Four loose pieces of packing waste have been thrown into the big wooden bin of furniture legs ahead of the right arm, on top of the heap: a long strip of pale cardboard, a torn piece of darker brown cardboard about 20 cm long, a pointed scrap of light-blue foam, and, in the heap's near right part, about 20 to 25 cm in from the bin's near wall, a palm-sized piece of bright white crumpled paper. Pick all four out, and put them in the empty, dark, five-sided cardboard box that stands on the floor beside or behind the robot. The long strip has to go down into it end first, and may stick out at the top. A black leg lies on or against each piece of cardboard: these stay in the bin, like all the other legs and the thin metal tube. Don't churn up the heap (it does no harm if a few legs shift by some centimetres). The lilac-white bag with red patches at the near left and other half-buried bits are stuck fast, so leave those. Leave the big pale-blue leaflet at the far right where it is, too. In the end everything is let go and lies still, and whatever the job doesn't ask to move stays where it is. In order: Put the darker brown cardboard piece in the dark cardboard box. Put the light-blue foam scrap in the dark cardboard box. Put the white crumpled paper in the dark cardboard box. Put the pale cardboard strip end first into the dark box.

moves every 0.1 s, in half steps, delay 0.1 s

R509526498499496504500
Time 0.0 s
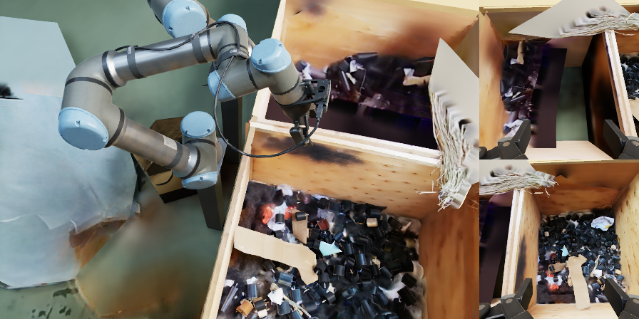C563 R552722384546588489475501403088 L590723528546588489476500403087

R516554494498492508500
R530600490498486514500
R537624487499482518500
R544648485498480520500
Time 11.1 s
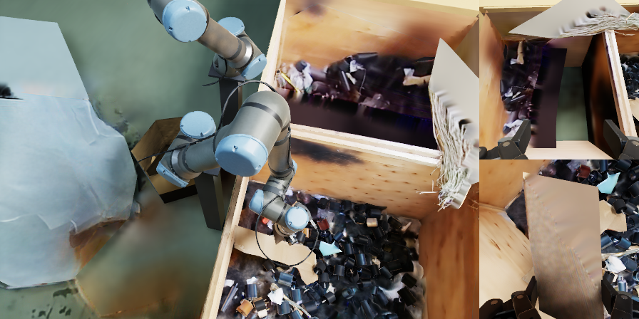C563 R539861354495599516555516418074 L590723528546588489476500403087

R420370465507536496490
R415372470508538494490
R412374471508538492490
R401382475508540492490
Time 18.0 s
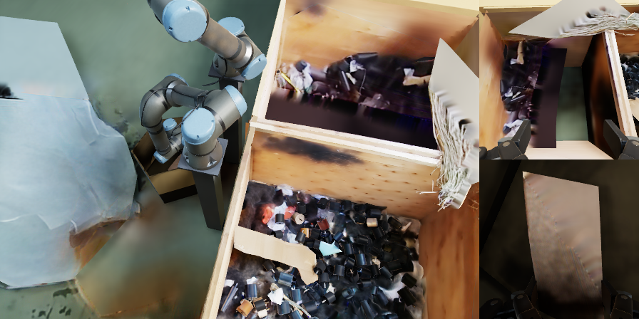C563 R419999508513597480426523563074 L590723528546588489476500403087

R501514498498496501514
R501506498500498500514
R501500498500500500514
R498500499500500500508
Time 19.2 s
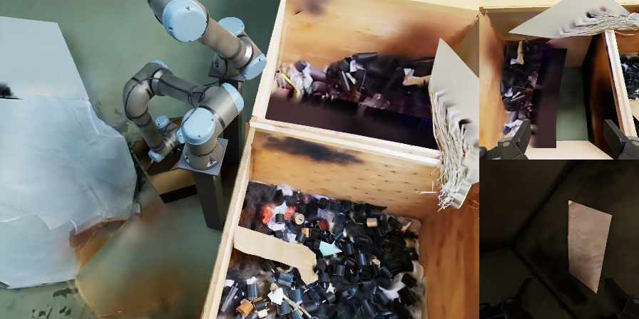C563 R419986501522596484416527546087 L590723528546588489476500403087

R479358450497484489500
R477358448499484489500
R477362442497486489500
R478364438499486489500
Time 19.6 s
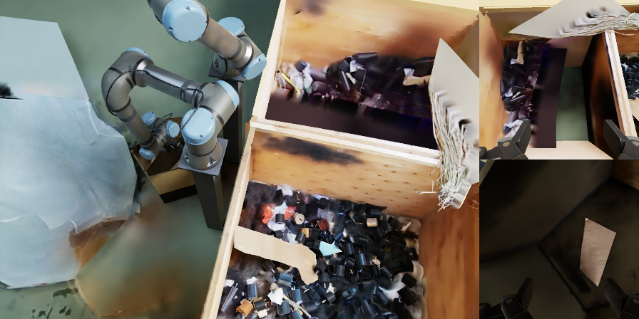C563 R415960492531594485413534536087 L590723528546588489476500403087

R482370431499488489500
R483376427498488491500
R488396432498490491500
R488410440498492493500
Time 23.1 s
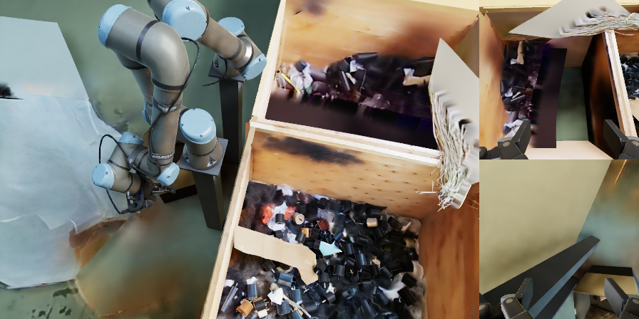C563 R432834382546588510413547486087 L590723528546588489476500403087

R617448414505472497500
R620448419504474499500
R623450422504474499500
R628448428504476501500
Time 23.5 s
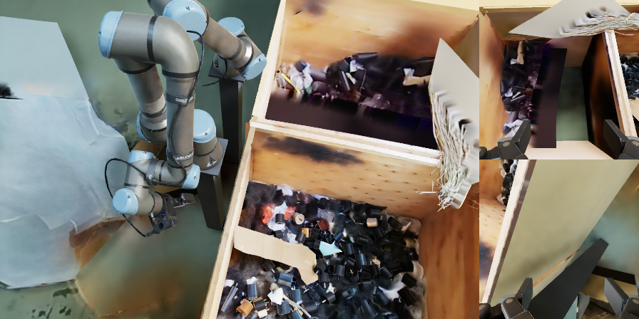C563 R456824364545587522418550472087 L590723528546588489476500403087

R631450433503474503500
R635450442501476504500
R637454447496476505500
R640468458495476505500
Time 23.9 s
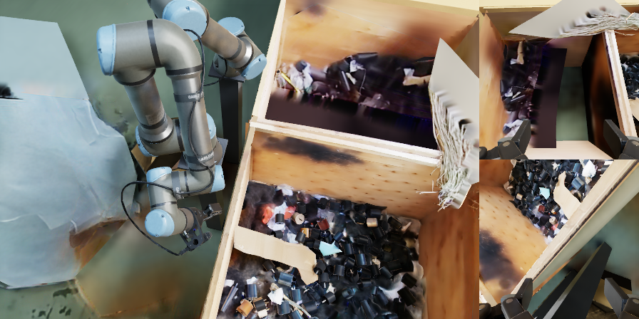C563 R480815352539587530422549460087 L590723528546588489476500403087

R643482463494476507500
R590496482496484505500
R540498492499494504500
hold
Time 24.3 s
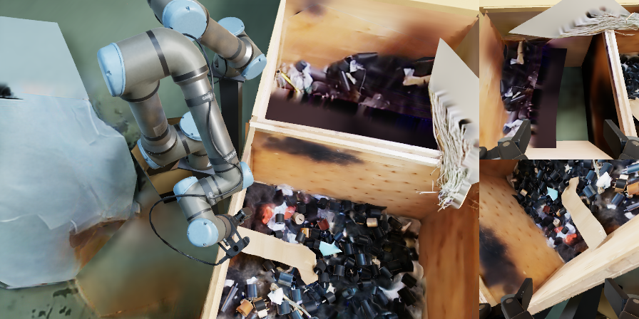C563 R501812347532589532426545449087 L590723528546588489476500403087

hold
hold
R543518493498492501500
R589538487497484503500
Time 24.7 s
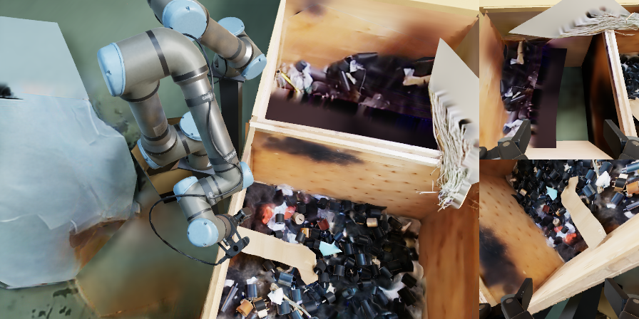C563 R501812347532589532426545450087 L590723528546588489476500403087

R622572488498478506500
R619590492500480508500
R611608498500482508500
R606612498500484506500
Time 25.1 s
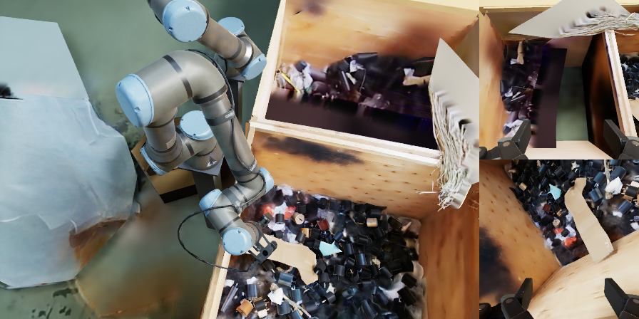C563 R518822345526590534431542441087 L590723528546588489476500403087

R599618501500484506500
R599620503498484506500
R594624505496486505490
R593624507497486503490
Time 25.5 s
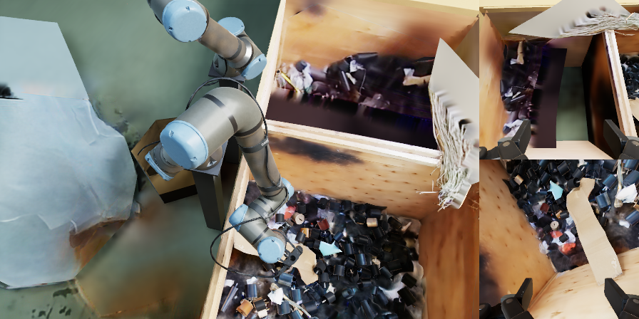C563 R539846345517592536436539433087 L590723528546588489476500403087

R591626509497488503491
R590626511496488501500
R586628512494488500500
R586628512494488500500
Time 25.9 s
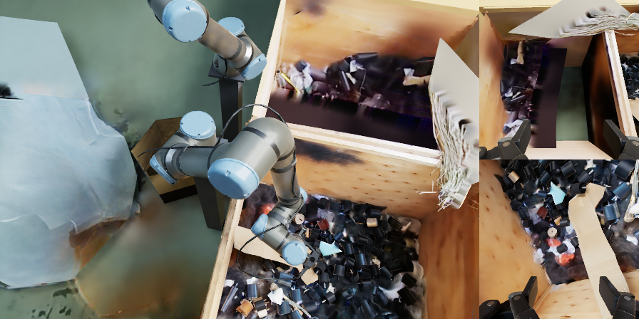C563 R556868347514593535442536427078 L590723528546588489476500403087

R586630513494490500500
R585630515494490500500
R583632517492490498500
R583630517490490497500
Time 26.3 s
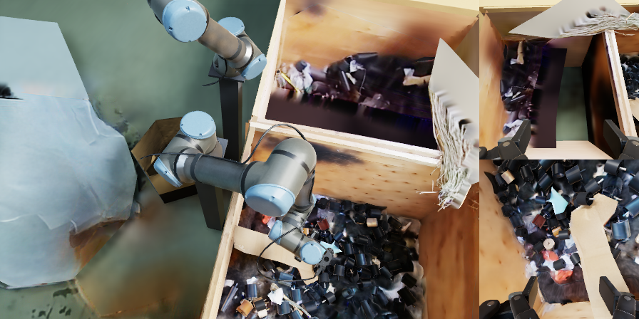C563 R572892349512594532447533422078 L590723528546588489476500403087

R580632518491492495500
R580632518489492495500
R578634520489492495500
R576636519489492495500
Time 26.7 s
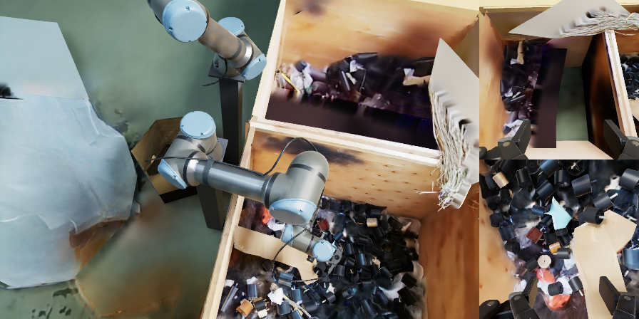C563 R587915352513596526452529417078 L590723528546588489476500403087

R571636520490492493500
R569638521488492492500
R559628521488494492500
R551620518490494493500
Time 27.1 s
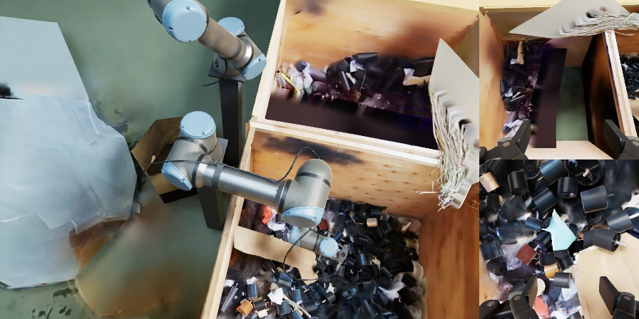C563 R600940355516597520458525413078 L590723528546588489476500403087

R536602514491496493500
R527590514491496495500
R516566511492498498500
R510550509494498498500
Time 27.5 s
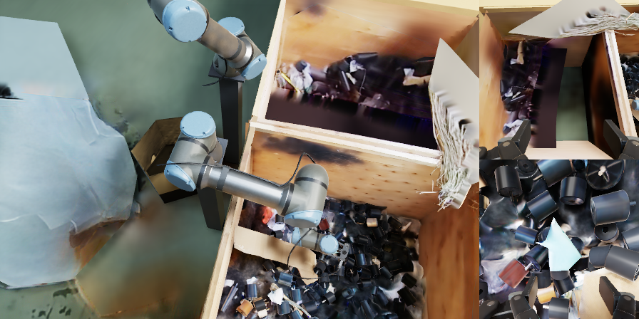C563 R607958358519597515461521410078 L590723528546588489476500403087

R503526503
R499512502
hold
hold
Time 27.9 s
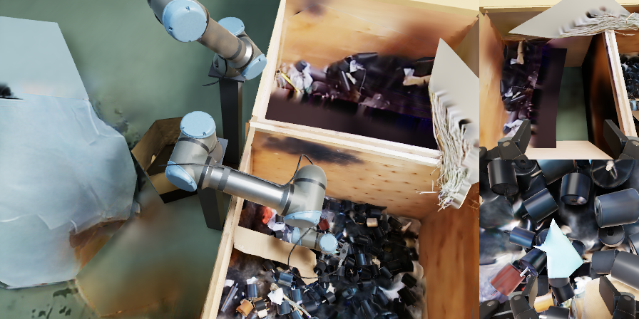C563 R608962359520597513462520410078 L590723528546588489476500403087

hold
R507520506491504510500
R515538513480508519500
R519556514478508519500
R514560510487506511500
R509560505
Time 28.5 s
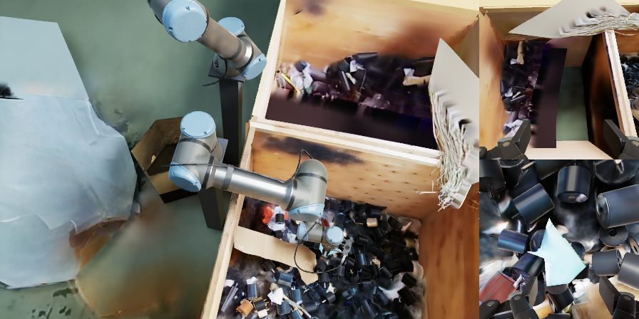C563 R611968360512599503458508410078 L590723528546588489476500403087

R507556504
R504548501
R504544501
R502536501
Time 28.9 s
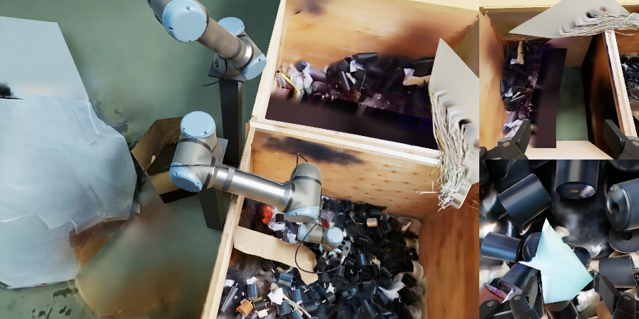C563 R612979361510599501456506410078 L590723528546588489476500403087

R502532501
R500522500
R502518501
R496512501499500502460
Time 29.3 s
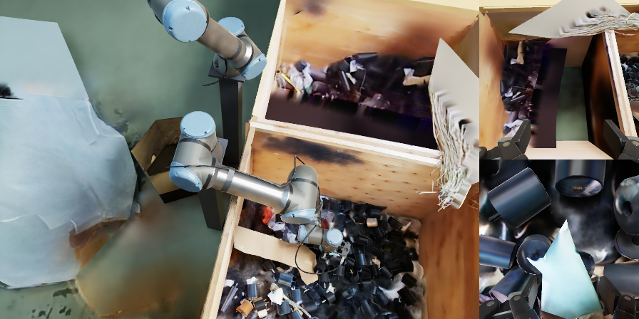C563 R613983361511599501456506410078 L590723528546588489476500403087

R496508501499500502460
R498502501500500500460
R499500502500500500460
R499500502500500500460
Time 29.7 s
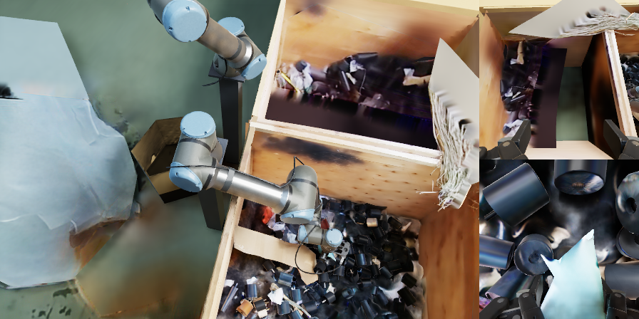C563 R613985361510599501456506410066 L590723528546588489476500403087

R498502501500500500460
hold
hold
hold
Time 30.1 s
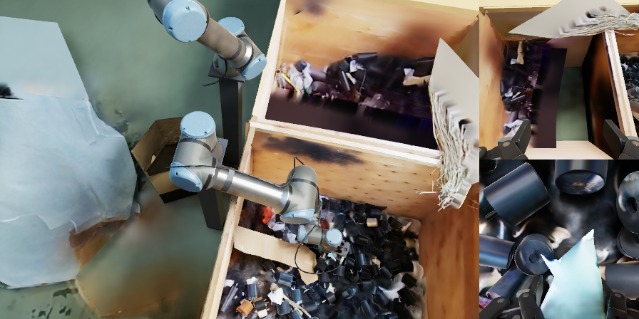C563 R613985361510599501456506410066 L590723528546588489476500403087

hold
R501482498
R502462499
R498426499502500501490
R496406499504500501490
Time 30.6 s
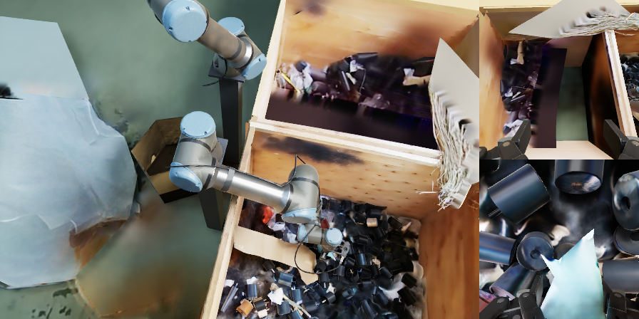C563 R612981361510600501456506410066 L590723528546588489476500403087

R478380496509500505490
R468370489510500507490
R452362485512502508490
R447366481511502505490
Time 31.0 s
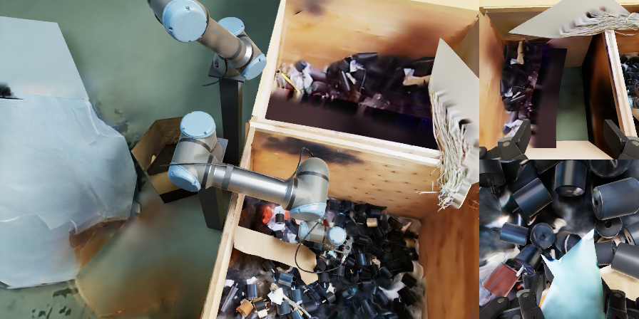C563 R607960360506600507456509411066 L590723528546588489476500403087

R440368477511502505490
R439368475509502505490
R436374476509502505490
R436380478508502502490
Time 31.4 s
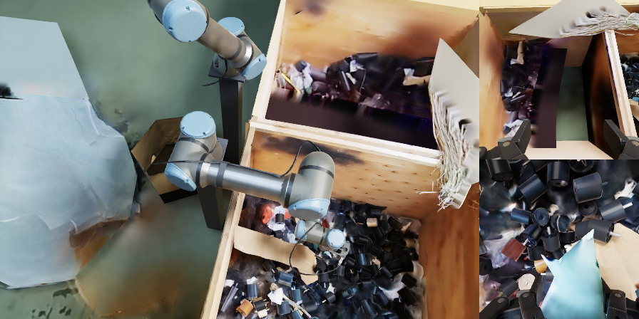C563 R595937356503599513454513412066 L590723528546588489476500403087

R443398480508502500490
R453410481506502500490
R466436486
R476450489
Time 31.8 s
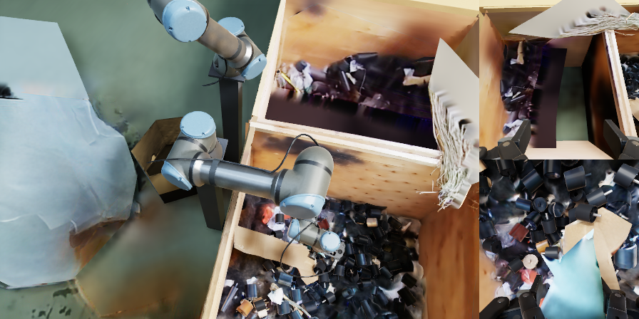C563 R585919353502598518453516413066 L590723528546588489476500403087

R489474495
R497486495
R502496499
hold
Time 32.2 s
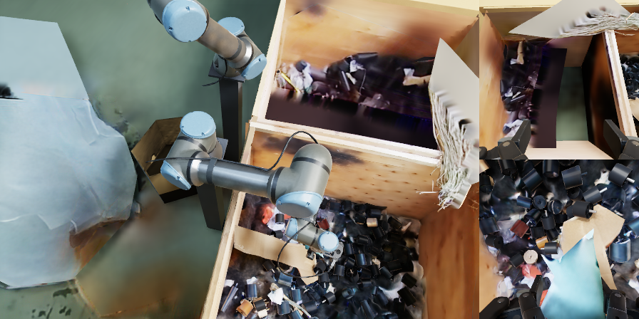C563 R583915352502598518453517413066 L590723528546588489476500403087

hold
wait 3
R487478496504502501490
R471454492506502502490
R447416483508504500490
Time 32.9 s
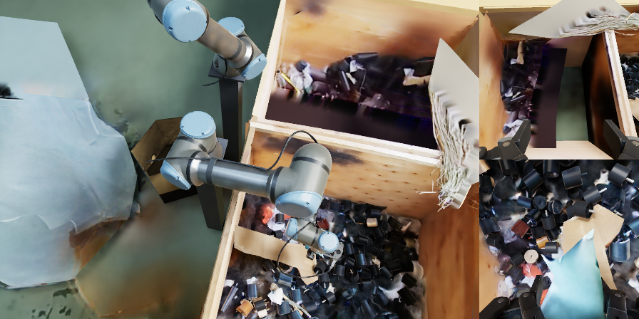C563 R582913352502598519453518414065 L590723528546588489476500403087

R433394479506504500490
R419376477507504498490
R417372479507504498490
R413372478507504496490
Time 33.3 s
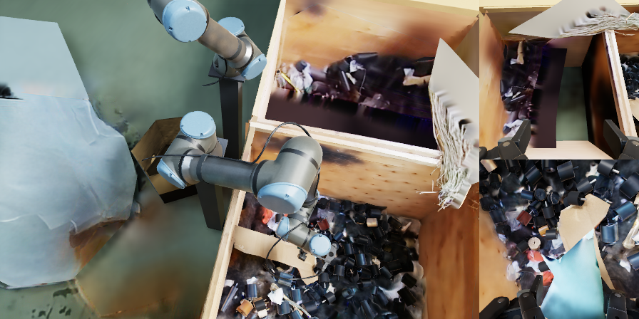C563 R571896349502597523451521415065 L590723528546588489476500403087

R413372478505506495490
R412372480506506493490
R412372482504506493490
R409374483504506493490
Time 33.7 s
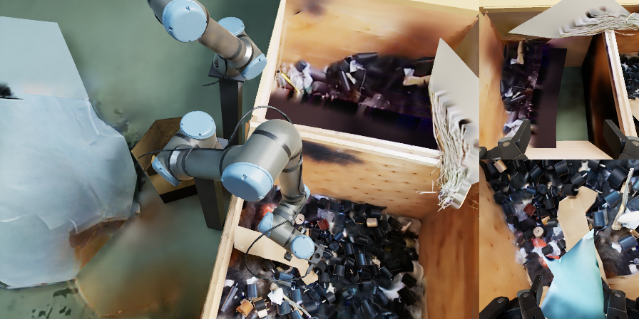C563 R553870344507596527448526418065 L590723528546588489476500403087

R407374484502508492490
R404376486503508490490
R404376486501508488490
R401380489500510485490
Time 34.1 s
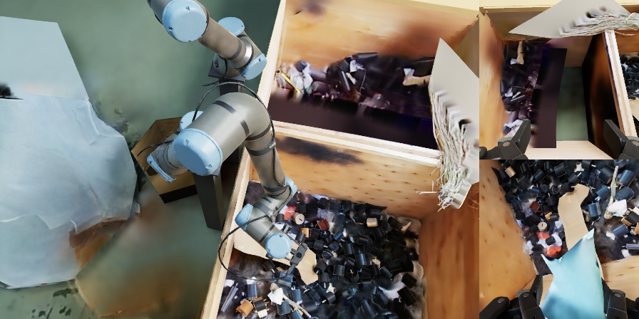C563 R536847342513595528446531421065 L590723528546588489476500403087

R399382490500512485490
R391388497500512485490
R388392498498512485490
R382410505498514485490
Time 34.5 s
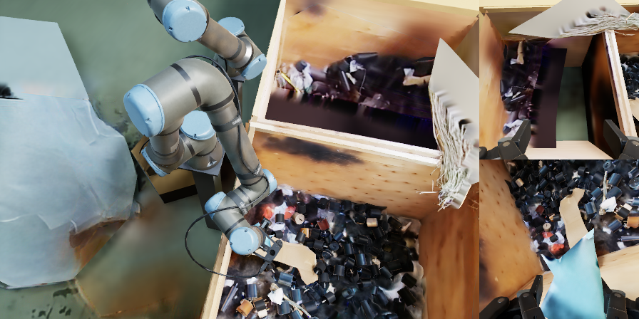C563 R520828340522594527444535425065 L590723528546588489476500403087

R379424508499516483490
R366456519502518484490
R356476524502520486490
R351504537503520488490
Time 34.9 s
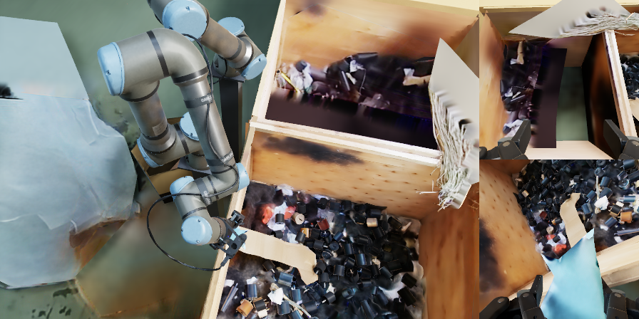C563 R498814341535591523441540430065 L590723528546588489476500403087

R353516544503520488490
R359534558503520490490
R366542564504522495490
R377556578503520497490
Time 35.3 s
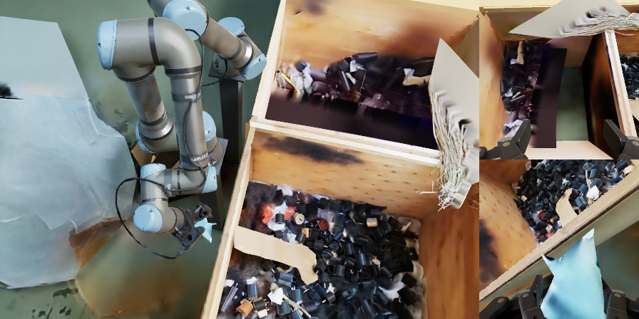C563 R468817351544587519435546440065 L590723528546588489476500403087

R382562581504520499490
R390570590502518499490
R392570590504520501490
R398574598504518501490
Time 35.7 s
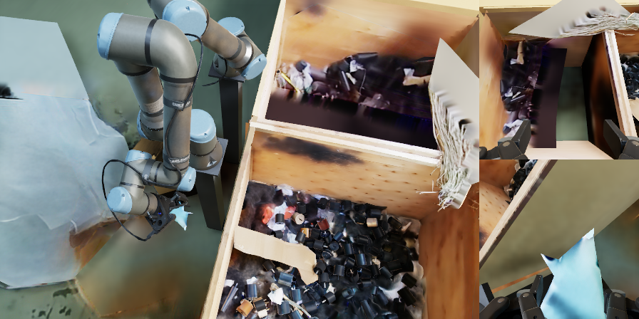C563 R447828365547587515428548449065 L590723528546588489476500403087

R402574599504518501490
R410576608504518501490
R414576609504520501490
R427576619504520501490
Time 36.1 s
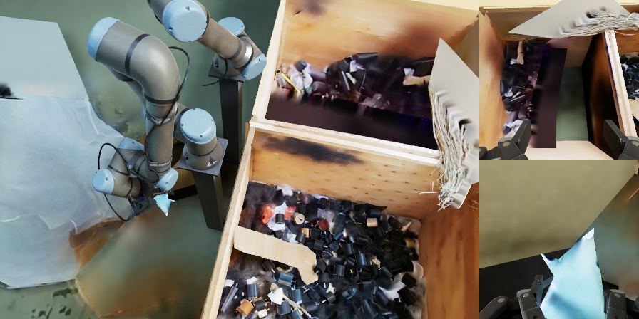C563 R430841384548587511422548459065 L590723528546588489476500403087

R435576623504520501490
R449574629504518501490
R459574632504518501490
R469574635502518501490
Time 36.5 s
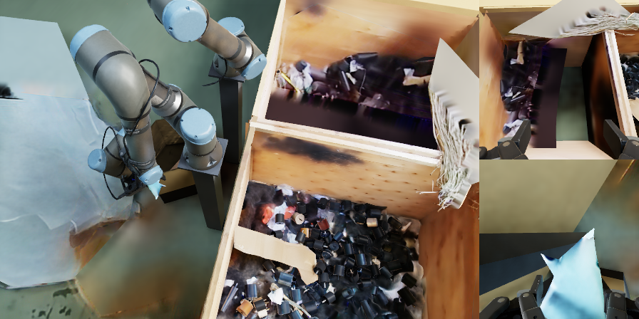C563 R419853403549587507418548469065 L590723528546588489476500403087

R473576636502520501490
R478576637503520503490
R483576636503520505490
R487578637502518507490
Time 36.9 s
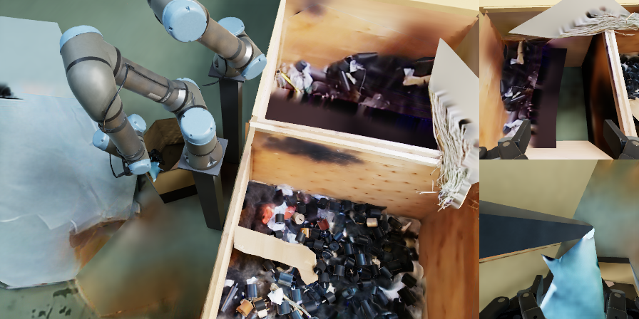C563 R414868431548588502414548482065 L590723528546588489476500403087

R487580636502518507490
R491582637504518507490
R493582635504518507490
R495584636504518509490
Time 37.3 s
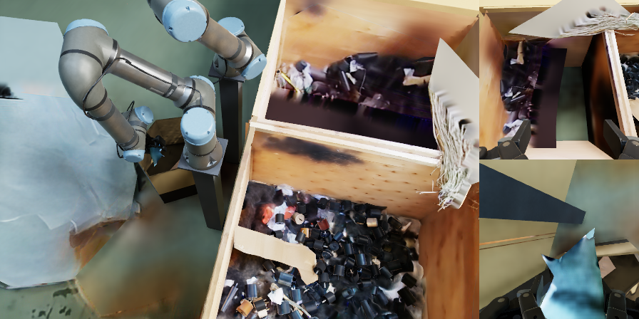C563 R411882455544590498410544493065 L590723528546588489476500403087

R498584634503518511490
R500586635503518511490
R500586633505518512490
R500586633504516514490
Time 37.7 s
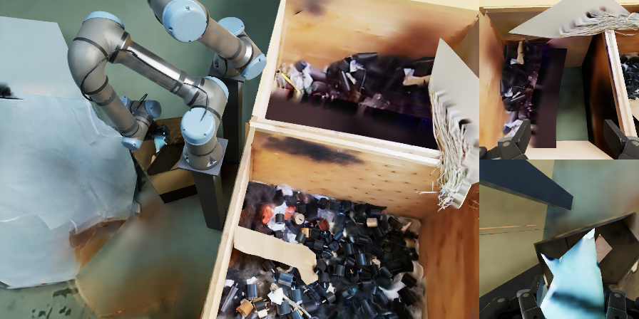C563 R410897480537593496407537504065 L590723528546588489476500403087

R503586632506516516490
R505580624504514514490
R506574614504514514490
R507560593505510512490
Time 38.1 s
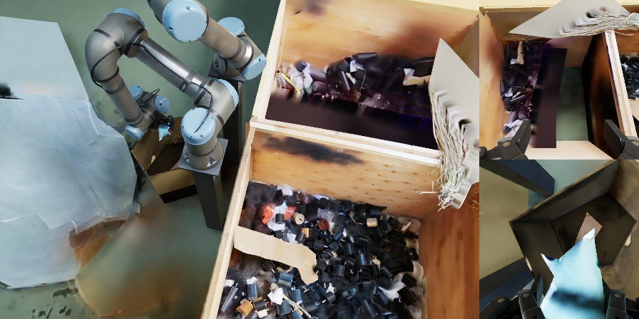C563 R410911500529596496405529514065 L590723528546588489476500403087

R507554581506510510490
R505538555504506507490
R504530545503506505490
R503516519
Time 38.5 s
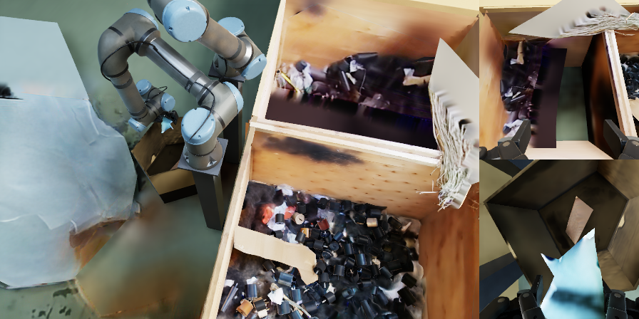C563 R411920516522598497405522520065 L590723528546588489476500403087

R502510509
hold
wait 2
R502532499
R501558498499500498490
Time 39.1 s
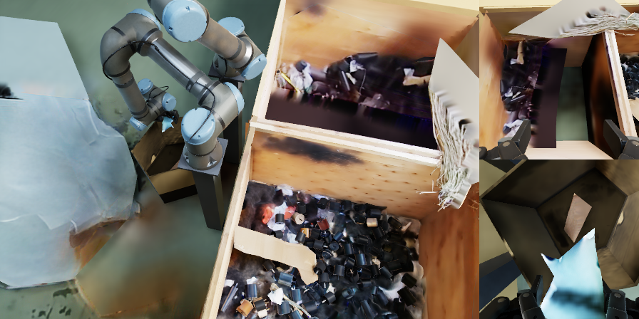C563 R411922518521598497405521522065 L590723528546588489476500403087

R501606496
R501630496499500496490
R504656495
R502660494499498496490
